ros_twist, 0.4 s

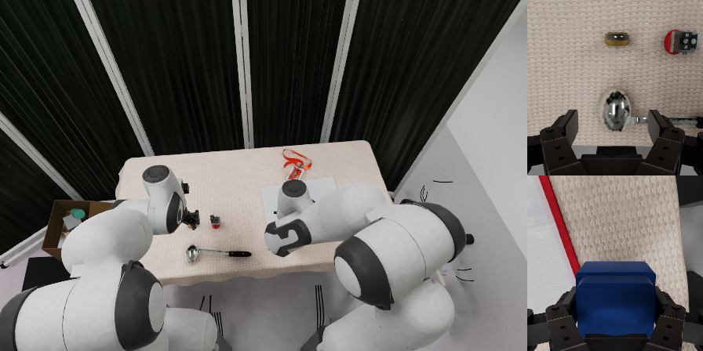R 361 -73 78, 0 0 -100, -100 9 0, 58. L 356 292 151, -1 0 -100, 11 -99 0, 62. Camera -105 11 1156, 56 0 -83, 0 -100 0

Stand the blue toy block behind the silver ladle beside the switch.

right_twist: {linear: {x: 0.000, y: -0.001, z: -0.001}, angular: {x: 0.00, y: 0.00, z: 0.00}}
right_gripper: {position: 0.018}
left_twist: {linear: {x: 0.000, y: -0.001, z: 0.001}, angular: {x: 0.00, y: 0.00, z: 0.00}}
left_gripper: {position: 0.062}
